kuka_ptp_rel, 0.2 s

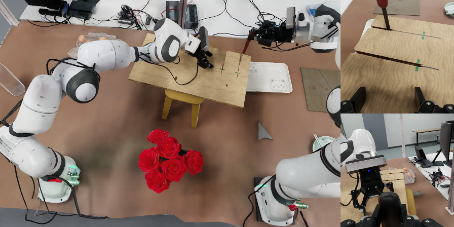R joints -6 9 1 -112 77 104 -114, 617 -329 410, 15 94 -30, 98 -19 -8, 31. L joints -31 52 -26 -68 -23 150 62, 575 -171 257, 7 -74 -67, -100 -9 0, 71. Camera -206 -18 1196, 44 3 -90, 9 -100 2

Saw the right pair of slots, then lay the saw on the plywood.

R: PTP_REL {A1 0.14, A2 -3.67, A3 0.04, A4 -0.64, A5 -0.17, A6 0.28, A7 0.38}
R: GRIP(0.0)
L: GRIP(70.3)
